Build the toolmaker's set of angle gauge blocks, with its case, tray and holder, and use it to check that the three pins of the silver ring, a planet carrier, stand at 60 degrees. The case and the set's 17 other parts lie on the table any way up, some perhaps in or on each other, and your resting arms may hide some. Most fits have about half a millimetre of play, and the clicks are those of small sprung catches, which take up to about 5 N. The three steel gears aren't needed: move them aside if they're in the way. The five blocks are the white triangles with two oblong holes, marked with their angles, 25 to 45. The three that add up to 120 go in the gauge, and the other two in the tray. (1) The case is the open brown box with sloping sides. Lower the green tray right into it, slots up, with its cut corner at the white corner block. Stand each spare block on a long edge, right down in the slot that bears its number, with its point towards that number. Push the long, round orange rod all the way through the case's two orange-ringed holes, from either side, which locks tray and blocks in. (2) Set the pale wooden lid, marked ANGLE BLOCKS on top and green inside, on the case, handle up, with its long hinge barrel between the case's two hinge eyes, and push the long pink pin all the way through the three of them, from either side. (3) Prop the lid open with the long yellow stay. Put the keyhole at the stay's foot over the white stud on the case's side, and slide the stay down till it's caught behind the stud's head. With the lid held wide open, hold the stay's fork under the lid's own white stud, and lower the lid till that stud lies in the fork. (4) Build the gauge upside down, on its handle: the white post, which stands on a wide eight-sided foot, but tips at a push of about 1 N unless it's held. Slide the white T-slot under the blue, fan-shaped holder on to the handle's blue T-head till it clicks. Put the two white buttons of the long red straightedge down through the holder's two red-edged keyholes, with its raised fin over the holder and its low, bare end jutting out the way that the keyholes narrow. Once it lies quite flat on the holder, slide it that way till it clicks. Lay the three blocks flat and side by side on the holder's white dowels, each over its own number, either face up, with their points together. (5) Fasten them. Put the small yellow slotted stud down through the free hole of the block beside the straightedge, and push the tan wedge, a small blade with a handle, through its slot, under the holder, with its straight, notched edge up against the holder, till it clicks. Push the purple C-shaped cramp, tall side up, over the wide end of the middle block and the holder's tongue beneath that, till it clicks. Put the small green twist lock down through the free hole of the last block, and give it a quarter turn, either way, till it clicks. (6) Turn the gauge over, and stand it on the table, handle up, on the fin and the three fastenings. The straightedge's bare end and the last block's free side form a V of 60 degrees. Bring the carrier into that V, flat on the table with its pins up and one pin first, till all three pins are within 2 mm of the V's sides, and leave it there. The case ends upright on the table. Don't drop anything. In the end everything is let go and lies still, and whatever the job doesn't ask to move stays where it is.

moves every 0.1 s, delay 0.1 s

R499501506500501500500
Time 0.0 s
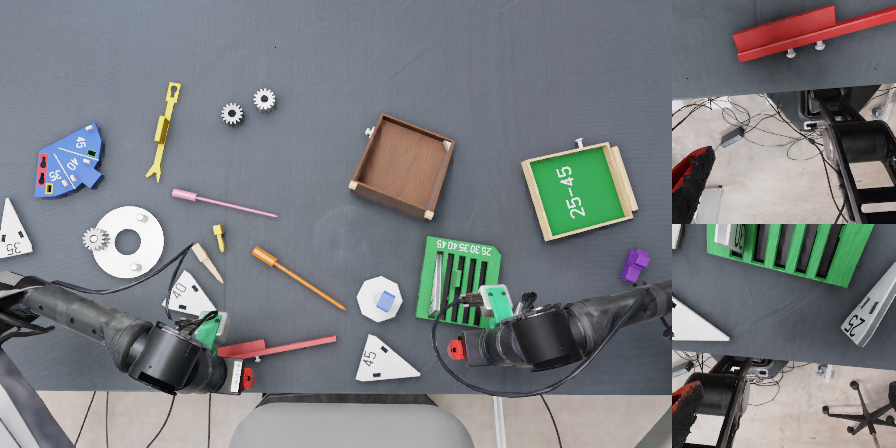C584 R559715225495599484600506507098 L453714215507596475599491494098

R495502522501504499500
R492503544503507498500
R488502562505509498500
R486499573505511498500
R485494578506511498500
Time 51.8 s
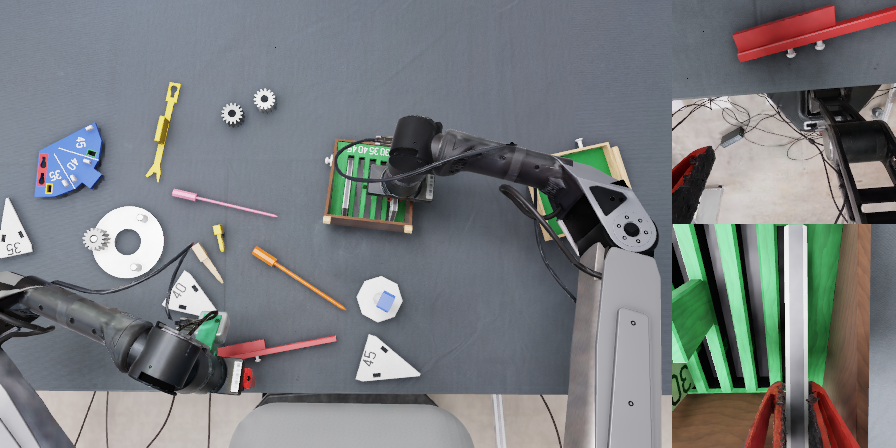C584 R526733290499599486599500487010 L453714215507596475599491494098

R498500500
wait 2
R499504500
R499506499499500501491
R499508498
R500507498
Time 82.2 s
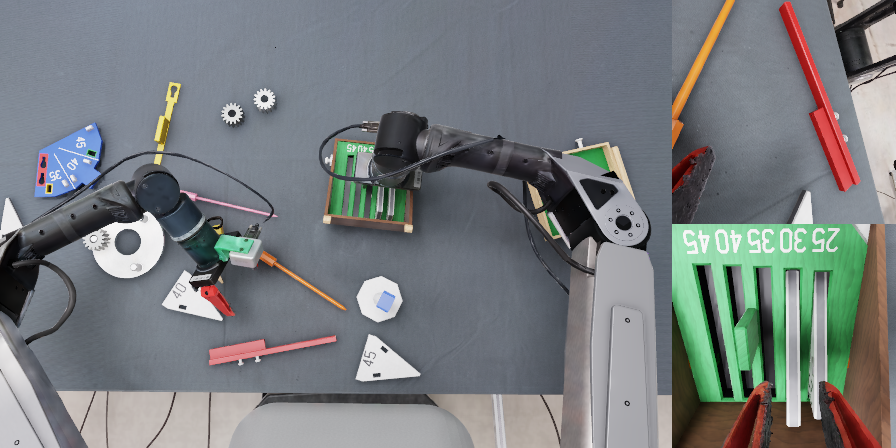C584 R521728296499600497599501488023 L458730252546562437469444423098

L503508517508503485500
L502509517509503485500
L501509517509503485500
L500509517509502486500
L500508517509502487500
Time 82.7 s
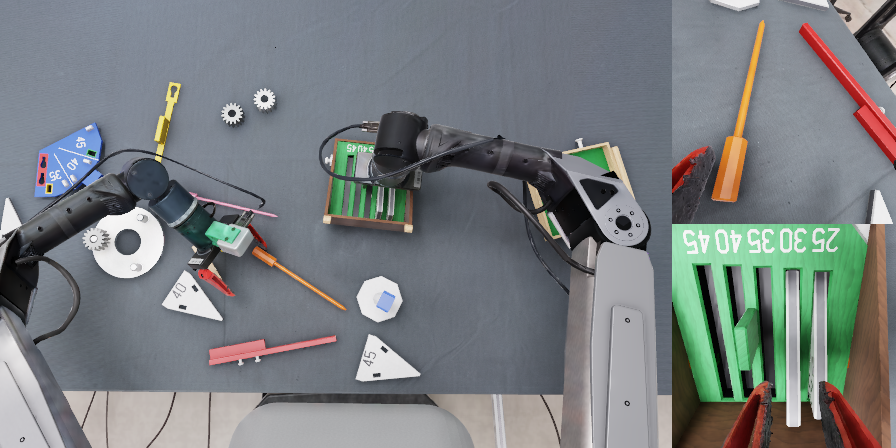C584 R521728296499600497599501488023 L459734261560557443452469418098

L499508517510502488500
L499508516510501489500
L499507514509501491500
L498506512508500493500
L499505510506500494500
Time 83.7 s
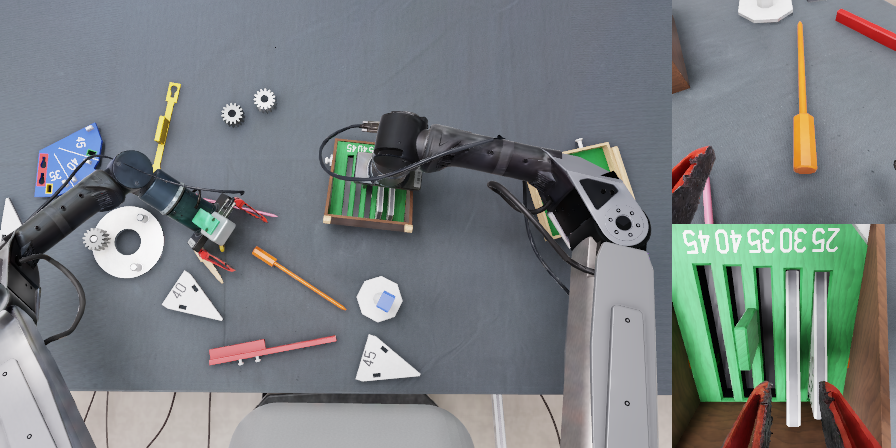C584 R521728296499600497599501488023 L459738270571553454445500416098

hold
hold
L503504498500501500460
L507508495500501500460
L509511492500501500460
L506508494500501500471
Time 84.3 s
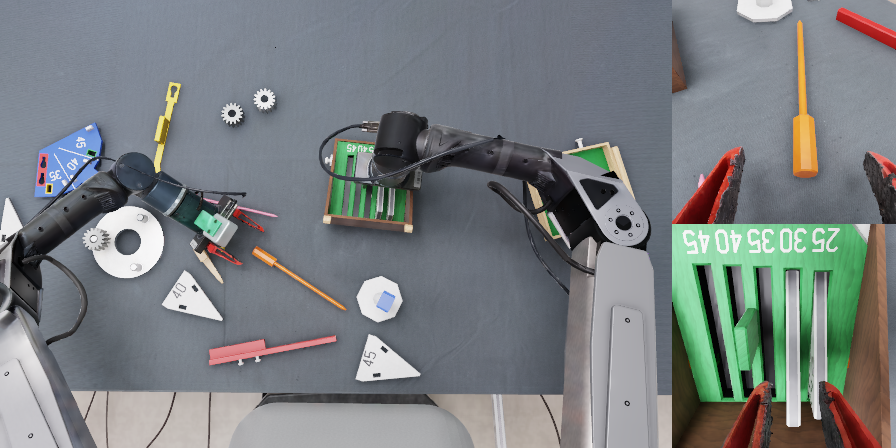C584 R521728296499600497599501488023 L460740269571553454445500416052

L507507494499501500484
L508509494500500500495
L509511493
L509510492
L510508493
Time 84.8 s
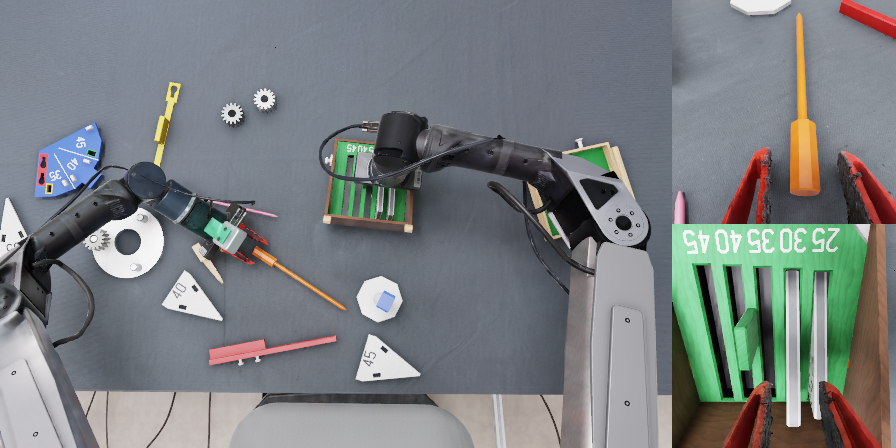C584 R521728296499600497599501488023 L463745267571553454446500416036

L511507493
L511506493
L508505494
L506503495
L504503497
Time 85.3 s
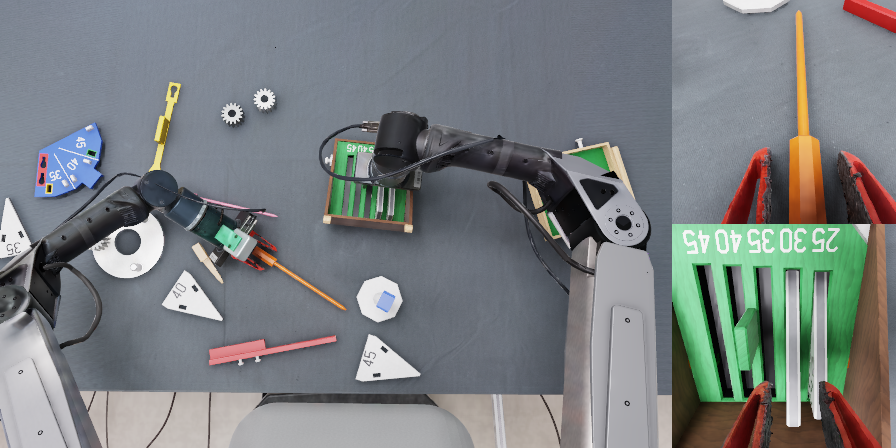C584 R521728296499600497599501488023 L466747264571553454445501416036

L504503497
L504502498499500501464
L503501499499501500464
L502500499500501500480
L501500499500500500485
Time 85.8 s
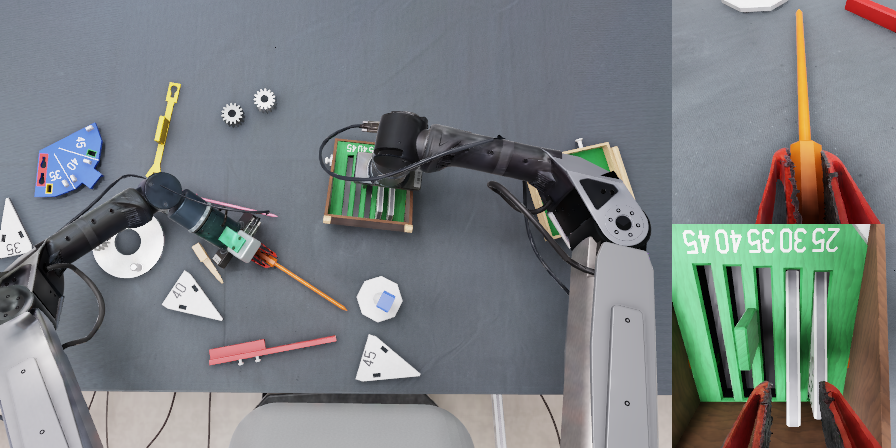C584 R521728296499600497599501488023 L468748264571552453445500416016

L500499500500500500485
L500500499500500500485
L499497500
L498493502
L498489502
L498486502
L498483503
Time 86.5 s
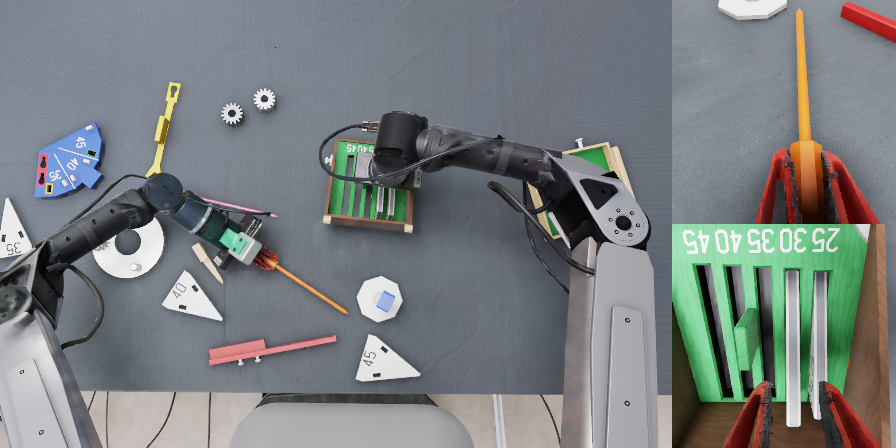C584 R521728296499600497599501488023 L468745262571552452444500417016

L497483503
L497483503
L498484503
L498489503
L498495503
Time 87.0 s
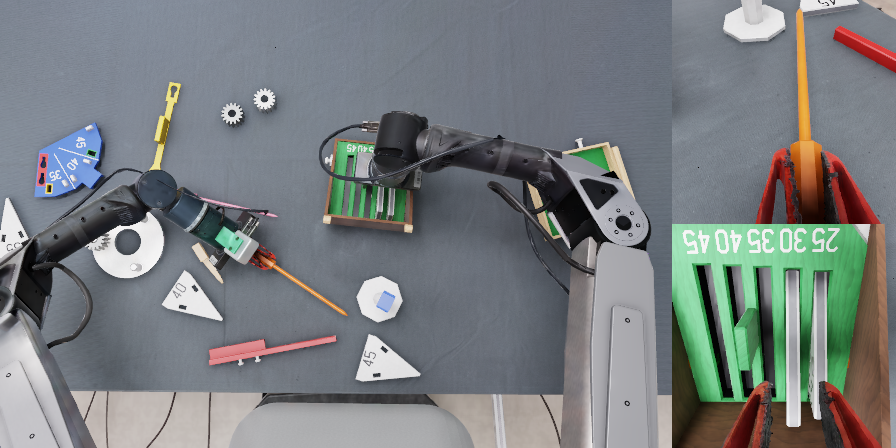C584 R521728296499600497599501488023 L468739263571552452444500417016

L499498502
L499498502
L499498502
L499498502
L499499502
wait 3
L494499508500497501490
L478496527499490501490
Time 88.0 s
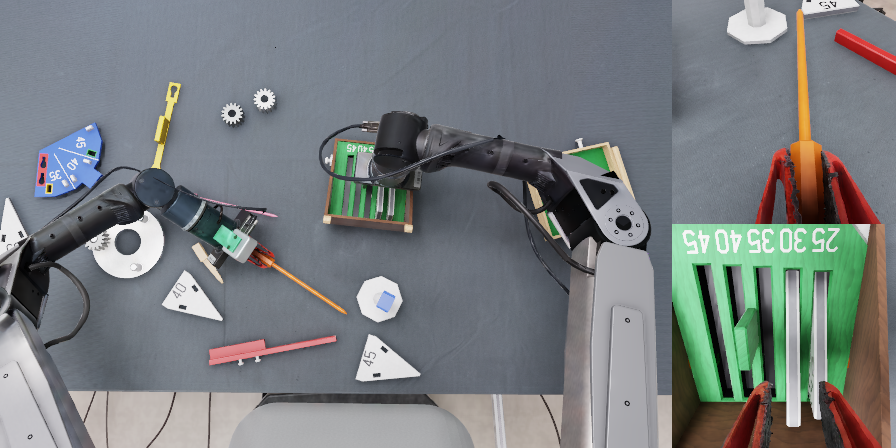C584 R521728296499600497599501488023 L467738264571552453445500416016

L459491549498482502490
L443486562499477502490
L443482557501478501490
L458486538501485500490
L480493515501494500490
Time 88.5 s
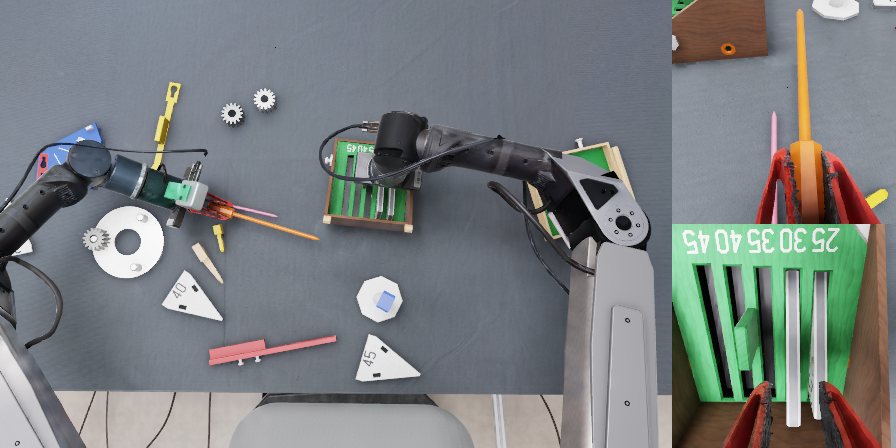C584 R521728296499600497599501488023 L446731288582552478476497403016

L496499503
L502501499
L502501498
L502501498
L502501498
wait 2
L502505503500499500490
L506516512500497499490
L509529522501494498490
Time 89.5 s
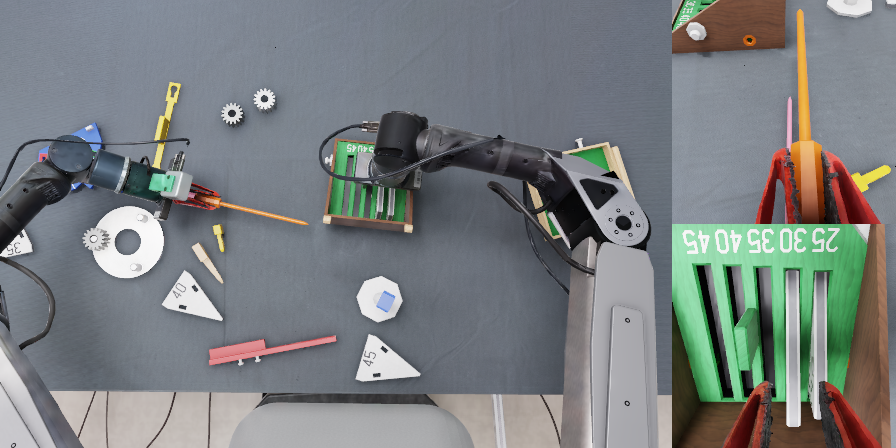C584 R521728296499600497599501488023 L444732291583552481479499402016

L514538523500492498490
L517538518500493499490
L515527511500495499490
L509512504
L503504501
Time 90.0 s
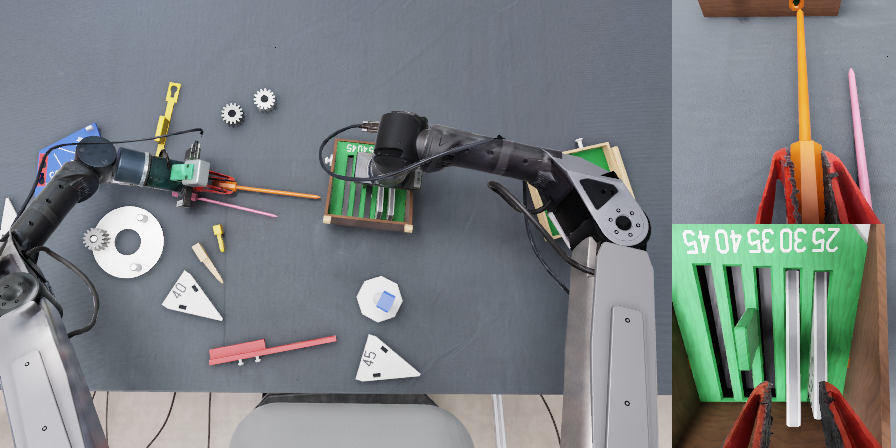C584 R521728296499600497599501488023 L450747298586551489488500401016

hold
L498500502
hold
hold
hold
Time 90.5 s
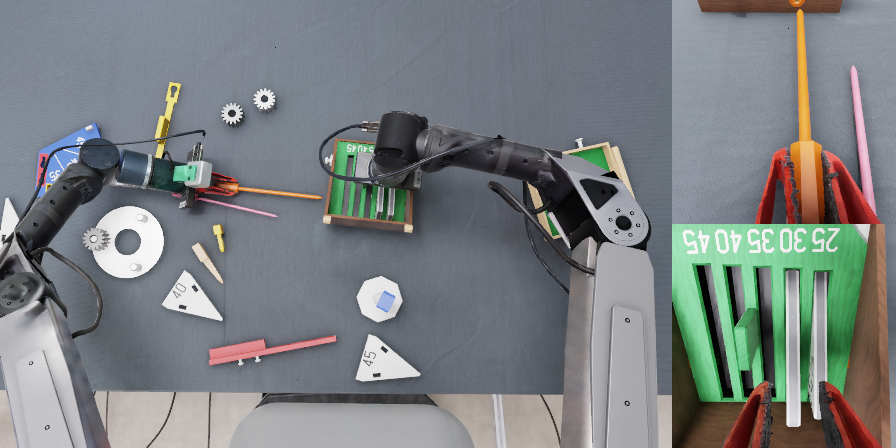C584 R521728296499600497599501488023 L449747299586551490489500401016

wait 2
L501499500
L502499500
L502499500
L502499499
L502499499
L502498499499500499490
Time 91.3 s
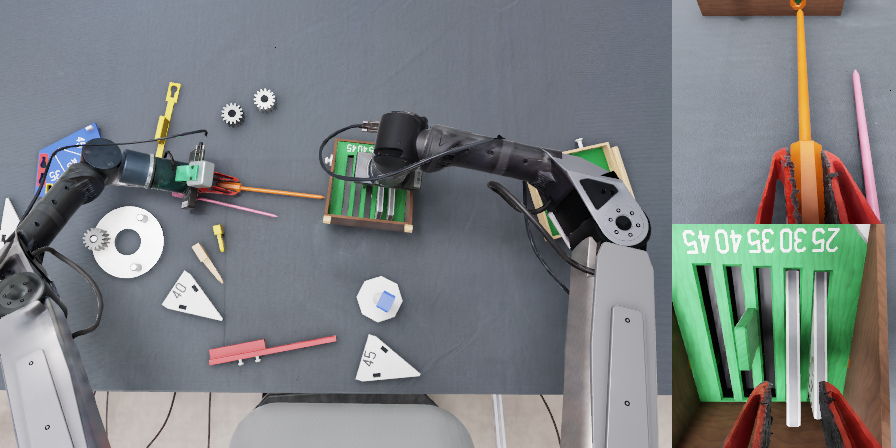C584 R521728296499600497599501488023 L451747299586550490488501401016

hold
L501499500
L501499500
L502499500
L502499500
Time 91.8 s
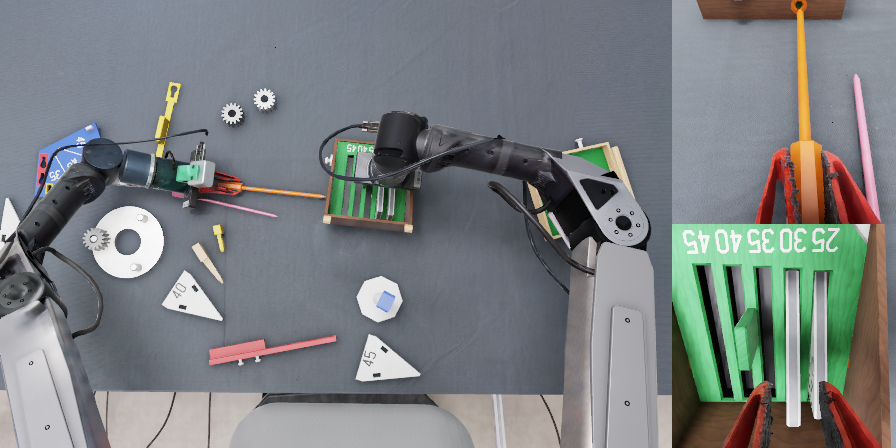C584 R521728296499600497599501488023 L451747299586550490489500401016

hold
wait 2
L503498501
L504498501501501500490
L504498501
L504500501
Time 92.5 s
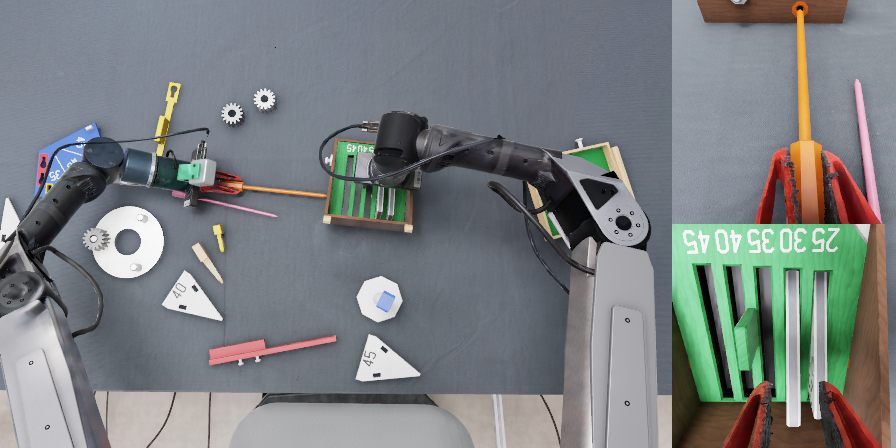C584 R521728296499600497599501488023 L452746299586550490489500401016

L504500500
L504500500
L504500499
L502500499
L501501499
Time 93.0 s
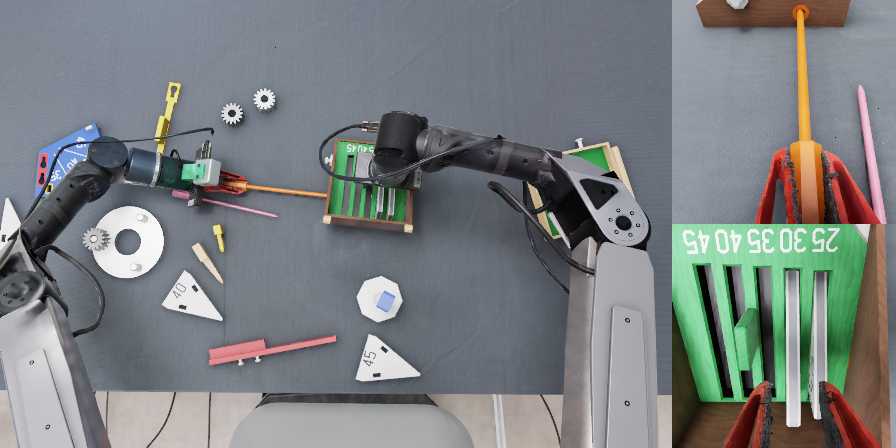C584 R521728296499600497599501488023 L454746299586550490488501401016

L500502498
L500502498
L501502498
L502501498
L502501498
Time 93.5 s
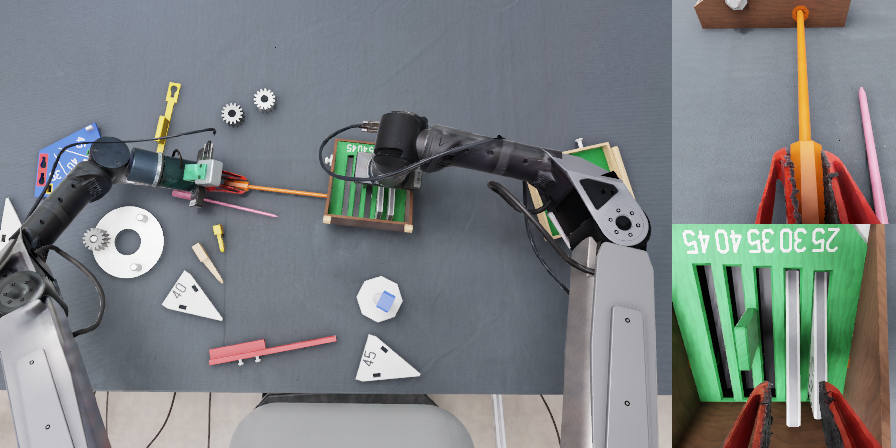C584 R521728296499600497599501488023 L455746299586550490488501401016

hold
L500501498
L501501499
L502501499
hold
L501500499
L502500499
L502500499
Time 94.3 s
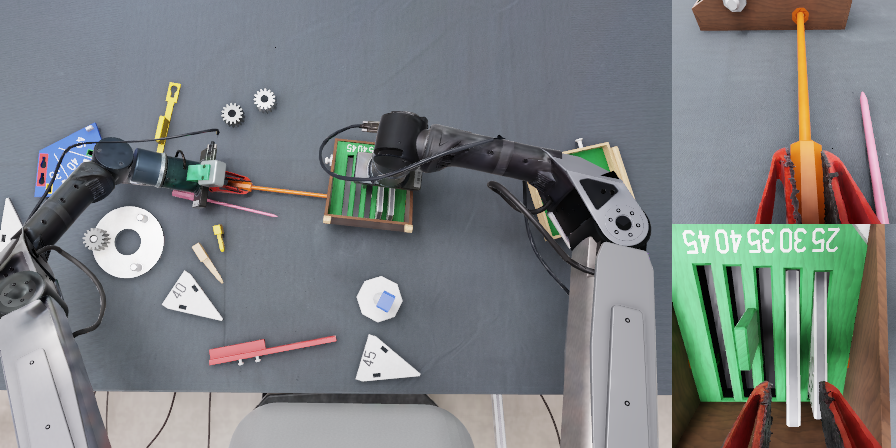C584 R521728296499600497599501488023 L456746299586550490488501401016

L501501499
hold
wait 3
L503500499
L506500499
L507500499
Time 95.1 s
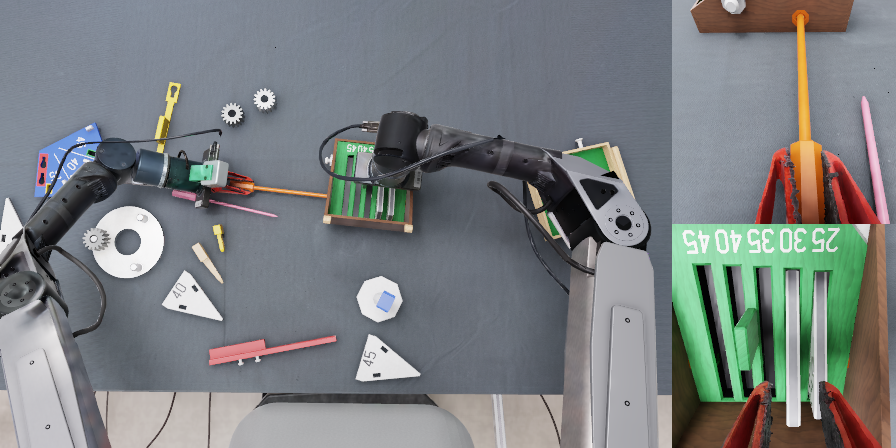C584 R521728296499600497599501488023 L458746299586550490488501401016

L507500498
L507500498
L507500499
L507500499
L507500498
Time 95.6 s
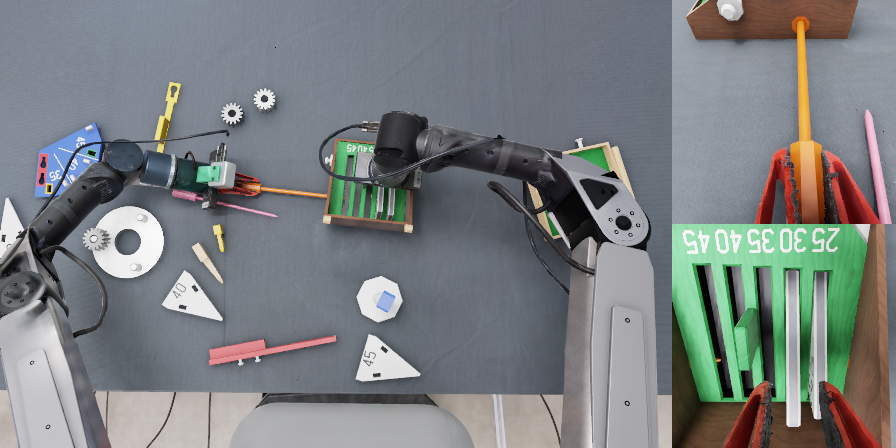C584 R521728296499600497599501488023 L460746298586550490488501401017

L507500499
L507500499
L509500498
L511500498
L512500498
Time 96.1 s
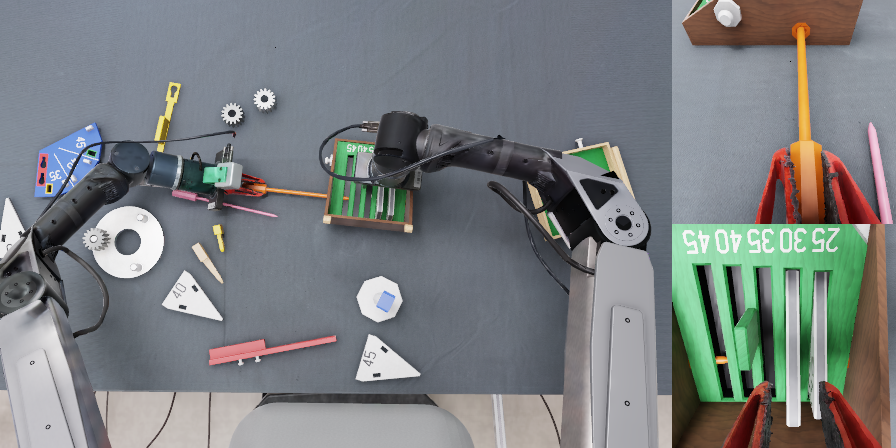C584 R521728296499600497599501488023 L464746298586550491489501401017

L512500498
L513500499
L512500499
L512500498
L512500498
